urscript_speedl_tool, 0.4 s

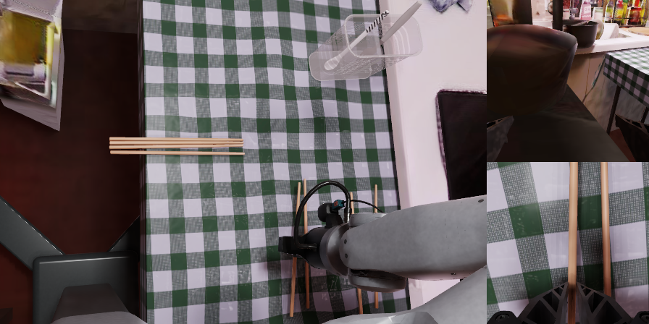R 373 820 -10, 0 100 0, 100 0 -9, 5. L -389 679 68, 31 30 90, 95 -3 -32, 83. Camera 857, 31 94 16, 95 -31 0

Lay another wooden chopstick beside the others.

speedl(in_tool([0.011, -0.007, 0.000, 0.00, 0.00, -0.07]), a=5) # right
rq_move(255) # right
speedl(in_tool([0.000, 0.000, 0.000, 0.00, 0.00, 0.00]), a=5) # left
rq_move(0) # left
